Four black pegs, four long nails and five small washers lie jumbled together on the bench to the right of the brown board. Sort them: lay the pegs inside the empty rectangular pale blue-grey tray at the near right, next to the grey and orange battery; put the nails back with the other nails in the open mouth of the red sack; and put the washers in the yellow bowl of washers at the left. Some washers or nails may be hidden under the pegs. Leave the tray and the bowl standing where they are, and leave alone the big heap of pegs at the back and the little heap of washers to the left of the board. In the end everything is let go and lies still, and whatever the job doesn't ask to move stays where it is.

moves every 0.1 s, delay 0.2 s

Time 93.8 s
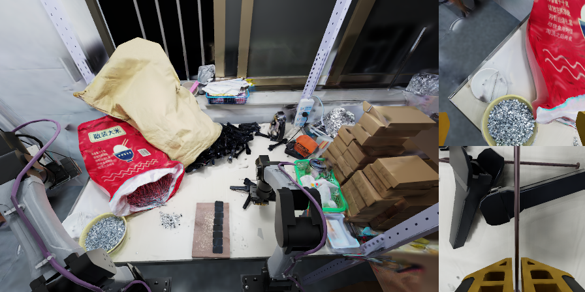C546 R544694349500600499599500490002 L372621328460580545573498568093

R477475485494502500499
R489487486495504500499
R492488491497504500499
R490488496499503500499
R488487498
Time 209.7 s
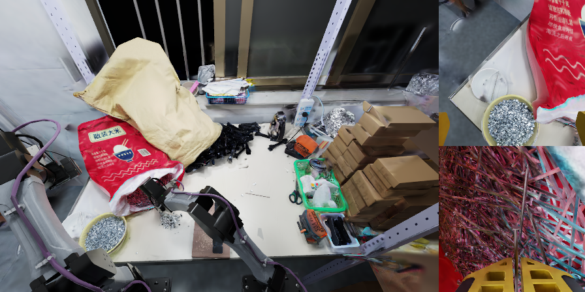C546 R421701363453570553549571450002 L372621328460580545573499568093

R498497497
R499498496
R499499496
R500499497
R501499498
R501499498
R500499498
R501499498
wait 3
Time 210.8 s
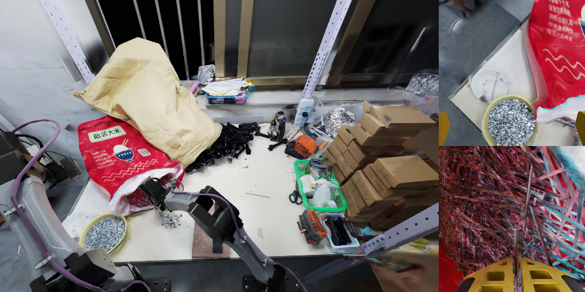C546 R421700363453570554549571450002 L372621328460580545573499568093

R500498499
hold
R499498499
R499498499500500501519
R499497499500500501519
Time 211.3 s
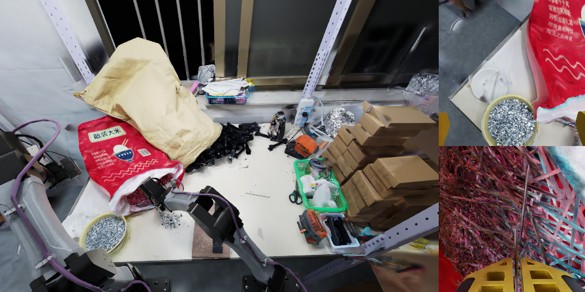C546 R422701363453570553550571450002 L372621328460580545573499568093

R499498500500500501514
R500498500
R500498500
R499498500
R506491491
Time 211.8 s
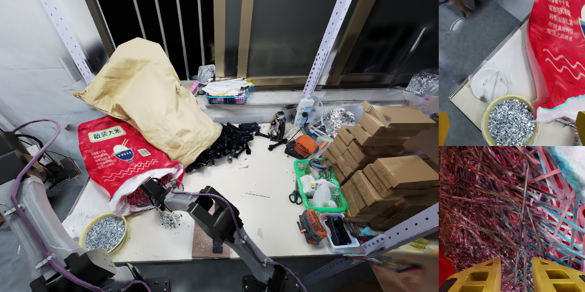C546 R422701363453570553550571450020 L372621328460580545573499568093

R512484484
R524472472
R528461463
R533464467502498500500
R537472476503497497500
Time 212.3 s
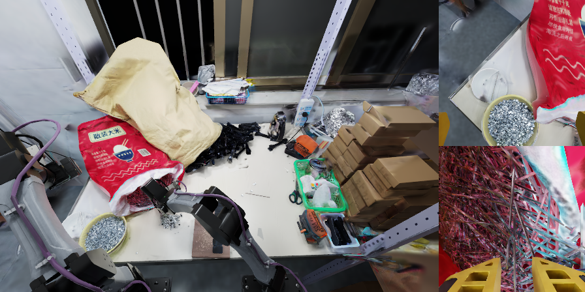C546 R426698359454572552551570449020 L372621328460580545573499568093

R540485485503497493500
R544500493503492486500
R546507500504488481500
R549511506505484478500
R549513507505481477500
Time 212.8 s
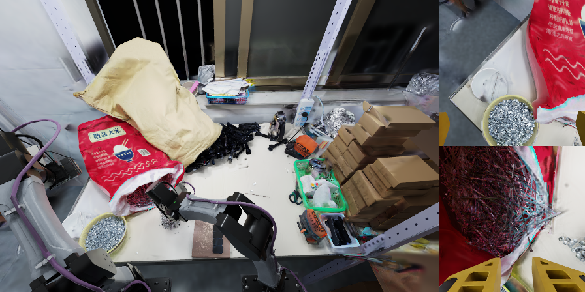C546 R438683347451570551556571457020 L372621328460580545573499568093

R548514504504479477500
R546513502503477477500
R546513501503476477500
R547513501502475477500
R547514501502475478500
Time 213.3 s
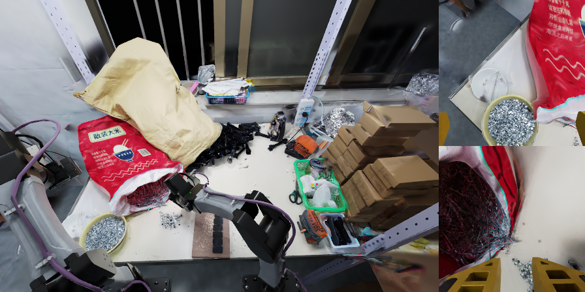C546 R456683352458578547578557475020 L372621328460580545573499568093

R547515500501474478500
R547515499500474479500
R547514498500473479500
R547513498499473480500
R546513497499472481500
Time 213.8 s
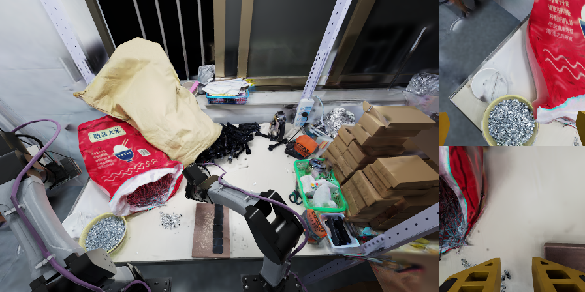C546 R473684356466585540593537500020 L372621328460580545573499568093

R546513497498472481500
R545512497497472482500
R545511496497471483500
R544508497497471484500
R542506499497470485500
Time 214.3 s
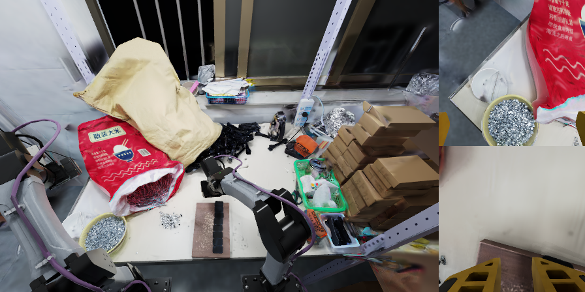C546 R490686359475591532595517528020 L372621328460580545573499568093

R541504500497470486500
R540502502496470487500
R540504502495470487500
R540507501494470487500
R540512499492469487500
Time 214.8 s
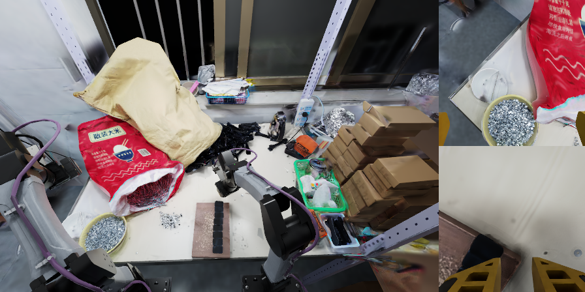C546 R506686362482595524583501556020 L372621328460580545573499568093

R540515499490469487500
R541516498489470488500
R541515499489470488500
R543515498489470488500
R543517498488469488500
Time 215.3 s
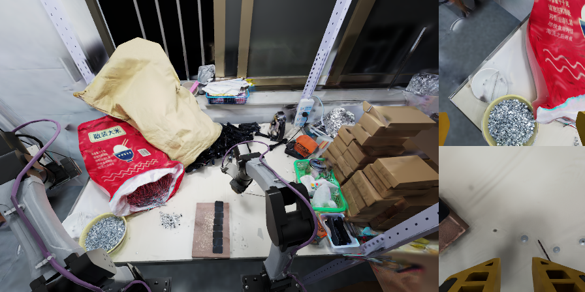C546 R521686366489598517560493580020 L372621328460580545573499568093

R544519497487469488500
R542526496487472489500
R537529494487475490500
R530529492488479492500
R521528492490486494500
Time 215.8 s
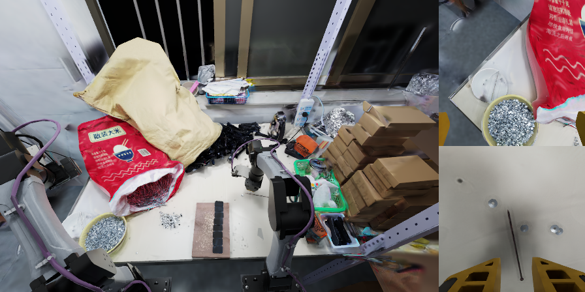C546 R535689369495599509530493595020 L372621328460580545573499568093

R515526493492492496500
R512526493493496497500
R510528493493498497500
R509529492492499497500
R508530490492500497500
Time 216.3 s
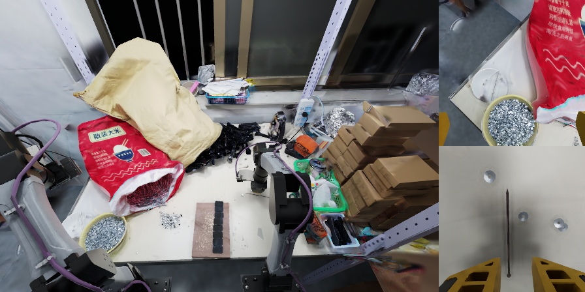C546 R540694369498600506516495599020 L372621328460580545573499568093

R507529490492500497500
R507526489493501497500
R507525490493501498500
R507525489493501498500
R507524489492501498500
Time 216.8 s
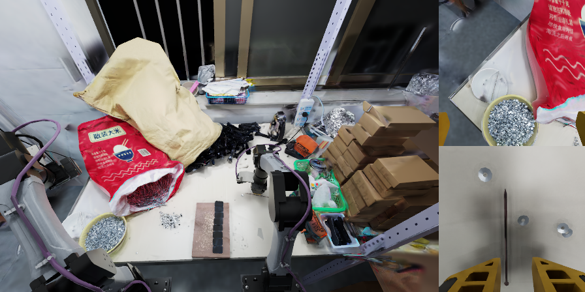C546 R541697370498600505514495599020 L372621328460580545573499568093

R507523489492501498500
R507522488492501498500
R507520489492501498500
R506520488492501498500
R506520488492501498500
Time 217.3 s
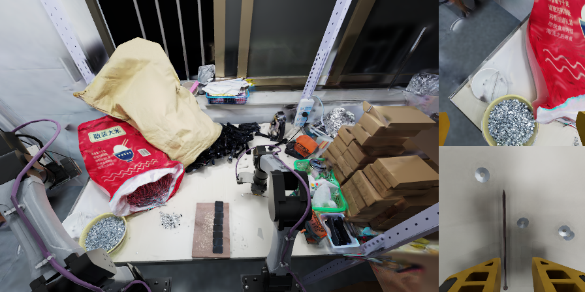C546 R541699370498600506514495599020 L372621328460580545573499568093

R506517489493501498500
R504510492496500498500
R502503496
hold
hold
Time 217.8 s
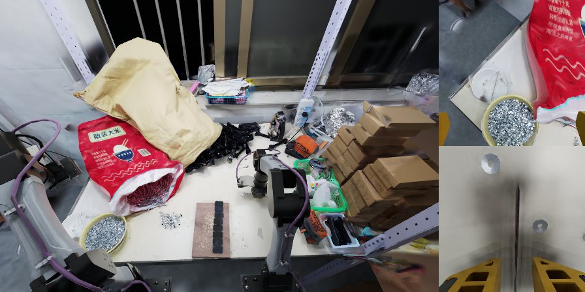C546 R543704367500600499515501599020 L372621328460580545573499568093

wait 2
R500502501500501500500
R500504502
R500507503
R500510505500502500500
R501510505
R501507504
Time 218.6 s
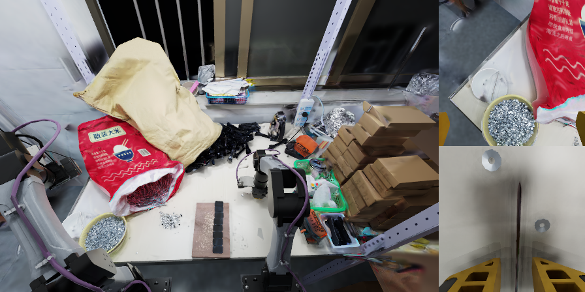C546 R543705367500600499515501599020 L372621328460580545573499568093

R501503504
R501502504
R501502504
R501502504
R501502504
R500502504
R501502504
R500502503500502500480
R500502503500502500480
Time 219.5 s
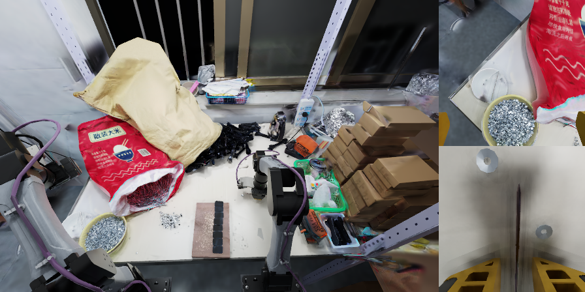C546 R543707367500600498515502599020 L372621328460580545573499568093

R500502499499501501494
R500502499
R500502499
R500502499
R500502499
R500501498
R500502498
R500502498
R500502498
R500501498
R500502498
R500502498
R500489498
R500477498
R498455498500506502499
R496435497502512503499
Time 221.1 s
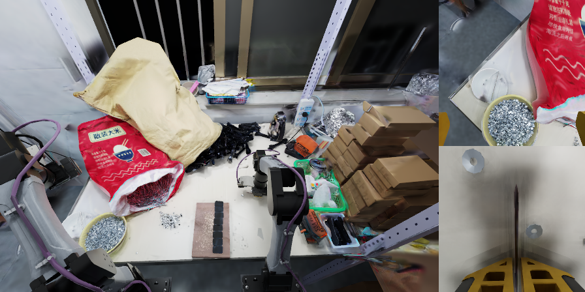C546 R543706369500600500517500599002 L372621328460580545573499568093

R485433492504518505499
R474435487506522508499
R461450483506525510499
R451463483506525512499
R445475481505526513499
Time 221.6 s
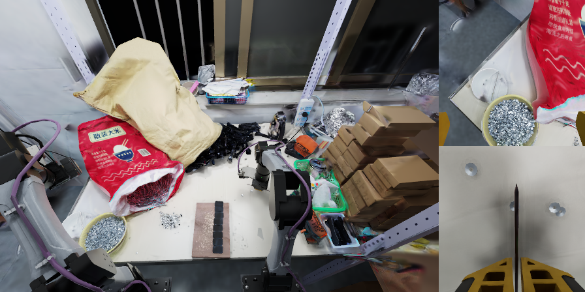C546 R543692370500600504535497594002 L372621328460580545573499568093

R445482480505527514499
R447483486507528515499
R447481492509529516499
R446479495510529516499
R446478495510529517499
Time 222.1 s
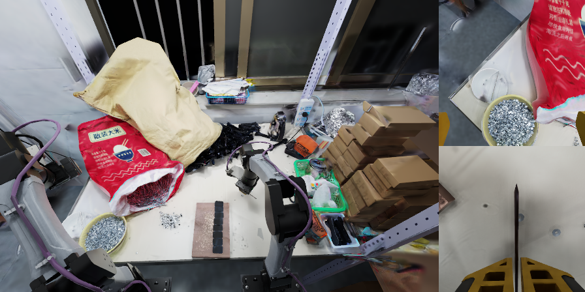C546 R526690363493600506562499579002 L372621328460580545573499568093

R445478495509528518499
R446478495509528519499
R446478496508528519499
R446478495508528520499
R446477495508528521499
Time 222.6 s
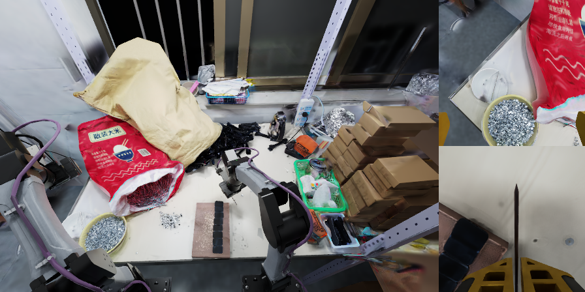C546 R508690360486598515584504554002 L372621328460580545573499568093

R447476496508528521499
R447475497507528521499
R447474498507527522499
R449475498507527522499
R451477499506528521499
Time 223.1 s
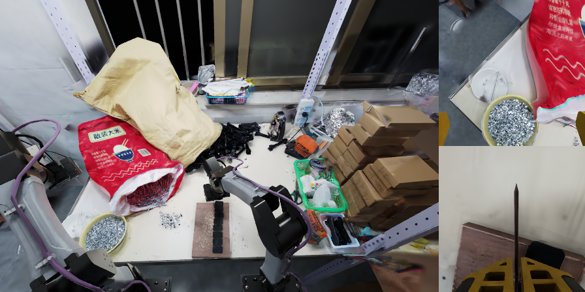C546 R490690355476594523595518525002 L372621328460580545573499568093

R451477499506528521499
R450477500505527522499
R450481500504527522499
R451484500503526522499
R450484500502526522499
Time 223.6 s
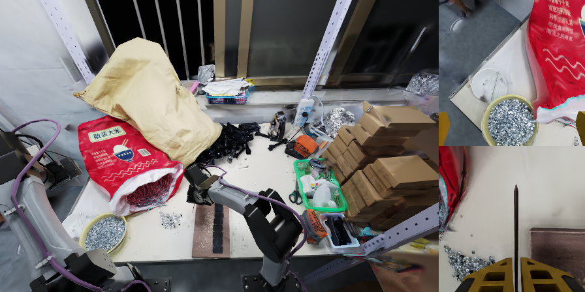C546 R472688351467589533593536496002 L372621328460580545573499568093

R448480501503526523499
R446476502503525525499
R444472504503525527499
R443471507503525528499
R442473508503524528499
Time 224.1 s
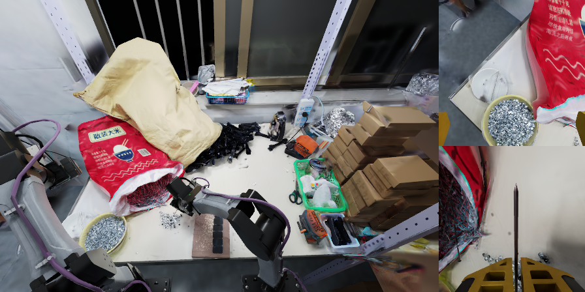C546 R458692347464585538582548471002 L372621328460580545573499568093

R443478514503520524499
R445483518504516521499
R447485521504512518499
R453488523505508514499
R459488522506505511499
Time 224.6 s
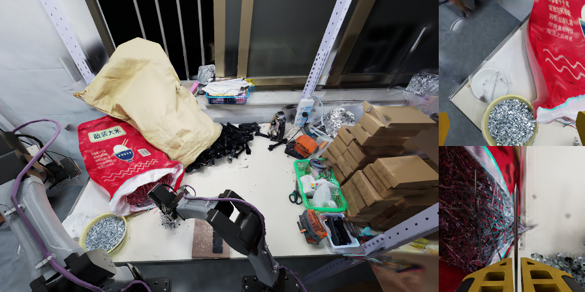C546 R439695347458578546561562451002 L372621328460580545573499568093

R467486518507502509499
R472485517507501508499
R475483516507500507499
R475482516507500507499
R477481513506500507499
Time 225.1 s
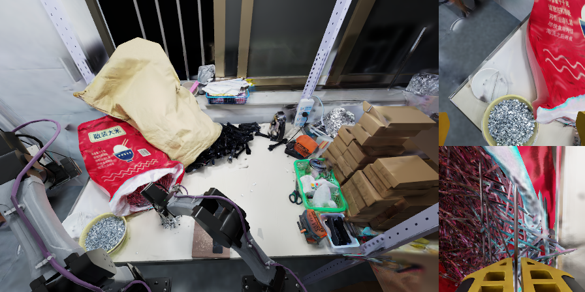C546 R428701354457576549553565446002 L372621328460580545573499568093

R482479510506500507499
R483482510506500506499
R485486510505500505499
R484488511505500505499
R486489510505500504499
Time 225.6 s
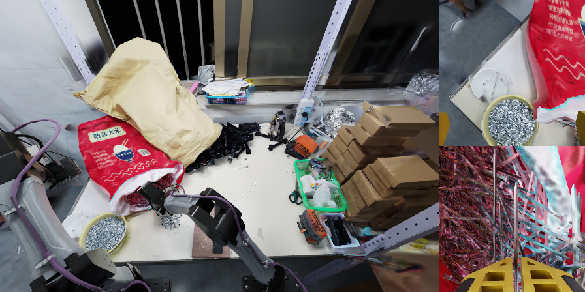C546 R424702357455574550552567447002 L372621328460580545573499568093

R488491510505500504499
R488492509504500503499
R489489506504499503499
R490486504504498503499
R493487502504498503499
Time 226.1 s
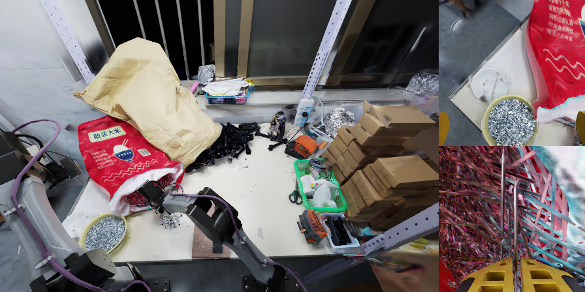C546 R421703360454573551550569447002 L372621328460580545573499568093

R493487502504498503499
R493487502504498503499
R493487502504498503499
R493487502504498503499
R493487502503499502499
R494489501503499502499
R495490501
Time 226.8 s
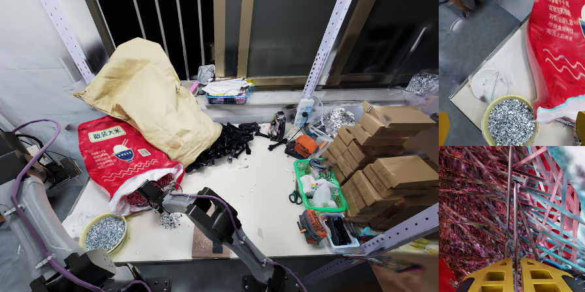C546 R420703360454572552550569448002 L372621328460580545573499568093

R496491501
R497492501
R498492501
R499493501
R500495501
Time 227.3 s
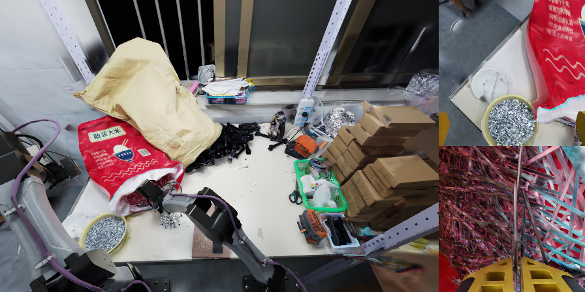C546 R420702361453571552550570450002 L372621328460580545573499568093

R500495501
R500495501
R500495501
R500496501
R500496500
R500496500
R500496500
R500496500
R499496500
R499496500
R500496500500500501523
R500497500500500501523
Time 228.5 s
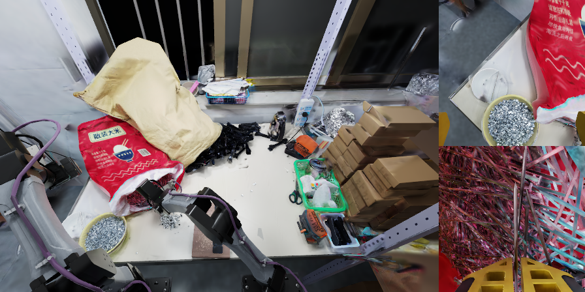C546 R419701361453570553550571450002 L372621328460580545573499568093

R500497500500500501516
R500498500
hold
hold
R507495491
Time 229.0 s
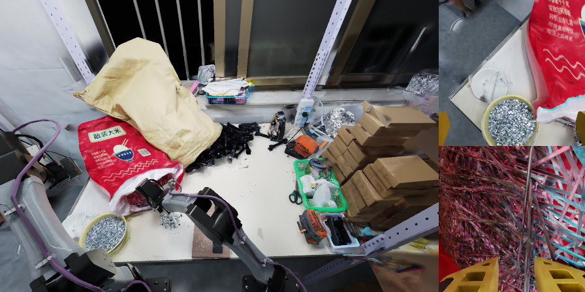C546 R419700361452570553549572450023 L372621328460580545573499568093

R513488483
R525477470
R532471461
R537477464500498496506
R540486474501495492506
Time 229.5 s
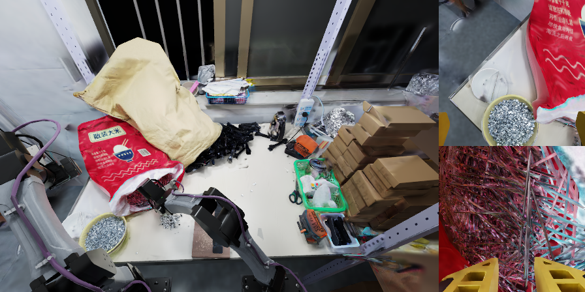C546 R424693357451569554549572451023 L372621328460580545573499568093

R543498483501494487500
R546513490502489480500
R547521495502485475500
R547526500503482473500
R545528500502479472500
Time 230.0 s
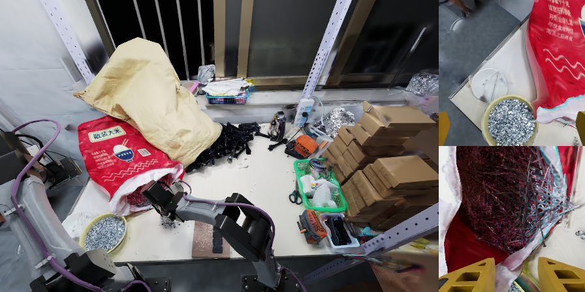C546 R435679348449567554554574460029 L372621328460580545573499568093

R544529497501477472500
R542528495500475473500
R543528494499474473500
R543527494499473474500
R542527493498473474500
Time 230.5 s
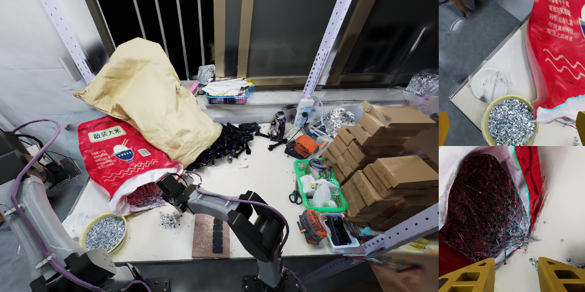C546 R447680352456574552575561476029 L372621328460580545573499568093

R542527492497472475500
R542526491497472475500
R542526491496471476500
R542525490495471476500
R542525490495471477500
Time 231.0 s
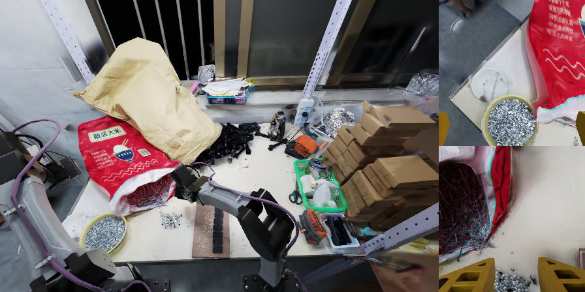C546 R462681357464581545592539504029 L372621328460580545573499568093

R541524489494470478500
R540521489494470479500
R540520489493470480500
R539518490493470481500
R537516490493469482500
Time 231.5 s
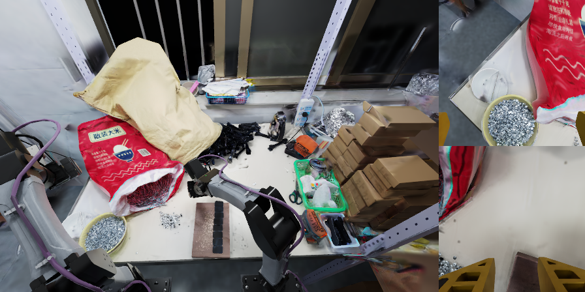C546 R476683360472588538593515532029 L372621328460580545573499568093

R536513491493469484500
R534511492492469485500
R534510493492469486500
R533511493491469486500
R533514491490468486500
